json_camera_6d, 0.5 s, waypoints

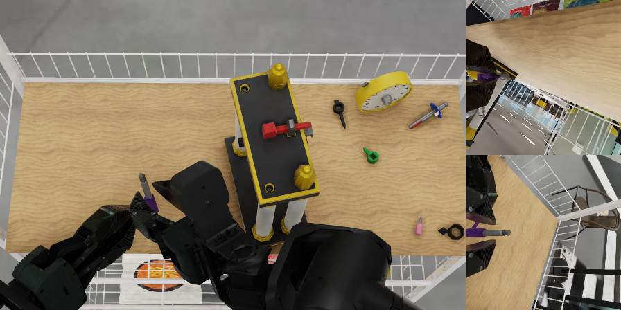R -107 51 962, -52 -36 77, 82 -47 34, 20. L -141 81 998, 65 -59 49, -21 -75 -63, 4. Camera 1025, 0 -35 -94
{"right": {"position": [-0.107, 0.051, 0.962], "rotation": [-0.241, -0.810, -0.535, 0.816, -0.467, 0.339], "gripper": 0.020}, "left": {"position": [-0.141, 0.081, 0.998], "rotation": [-0.734, -0.304, 0.607, -0.208, -0.751, -0.627], "gripper": 0.004}}

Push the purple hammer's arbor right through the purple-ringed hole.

{"right": {"position": [-0.110, 0.048, 0.969], "rotation": [-0.246, -0.808, -0.535, 0.817, -0.470, 0.335], "gripper": 0.019}, "left": {"position": [-0.140, 0.081, 0.998], "rotation": [-0.734, -0.304, 0.607, -0.207, -0.751, -0.627], "gripper": 0.000}}
